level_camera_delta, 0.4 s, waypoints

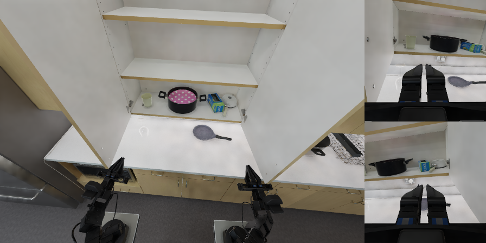R 349 648 333, -2 -19 98, 99 10 4, 5. L -286 650 366, 21 -17 96, 97 -9 -23, 5. Camera 1087, 2 71 71, 100 -3 0

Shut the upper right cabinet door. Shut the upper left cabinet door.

R602462421498521488499 L412459463500476511499
